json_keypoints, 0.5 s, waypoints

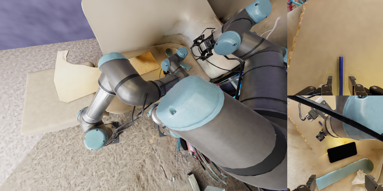R 497 -461 298, 31 5 -95, 86 40 30, 88. L 481 -349 25, 0 0 -100, 36 93 0, 32. Camera 76 -7 752, 29 -9 -95, -12 -99 6
{"right": {"points": [459.8, -466.6, 411.9, 450.7, -482.9, 281.7, 543.6, -439.5, 314.3]}, "left": {"points": [481.1, -348.4, 144.9, 490.7, -324.2, 24.9, 471.8, -373.0, 24.9]}}

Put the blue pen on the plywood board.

{"right": {"points": [459.5, -466.0, 412.0, 450.8, -482.3, 281.8, 543.5, -438.6, 314.6]}, "left": {"points": [482.1, -347.4, 130.3, 491.4, -323.0, 10.3, 472.3, -371.6, 10.3]}}
